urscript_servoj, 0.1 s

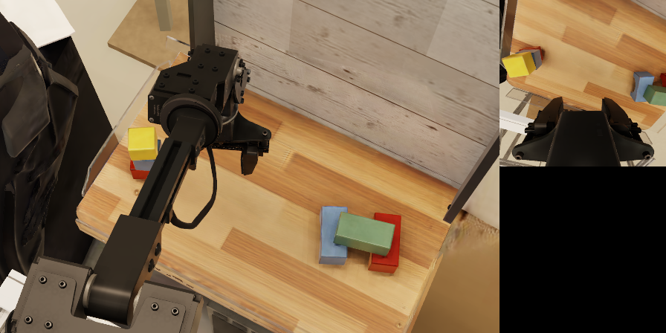R joints 14 0 24 1 70 -9, 260 70 135, -7 -4 -100, 39 -92 1, 49. Camera -15 -110 870, 35 19 -92, 47 -88 0
servoj([0.2465, 0.0024, 0.4143, 0.0100, 1.2182, -0.1538])
rq_move(31)

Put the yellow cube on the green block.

servoj([0.3659, 0.0306, 0.3930, 0.0270, 1.1930, -0.1106])
rq_move(37)
